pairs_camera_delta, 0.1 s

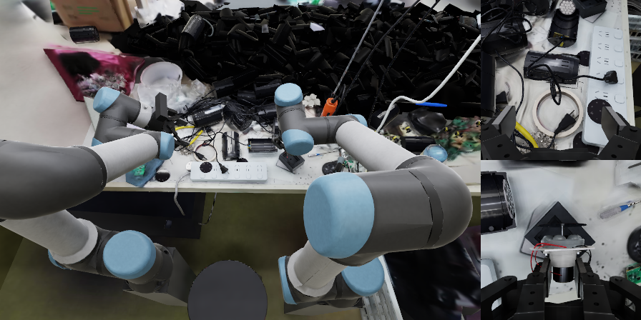R 184 -34 1042, 18 51 84, 98 0 -21, 22. L -190 -93 1014, 67 27 69, 17 85 -50, 82. Camera 987, 2 -50 -87

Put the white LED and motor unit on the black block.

R: position x=+10 y=+3 z=+2 rotation rx=-2.3 ry=-10.8 rz=-22.5 grip=-12 | L: position x=+0 y=+0 z=+0 rotation rx=+0.0 ry=+0.0 rz=+0.1 grip=+1
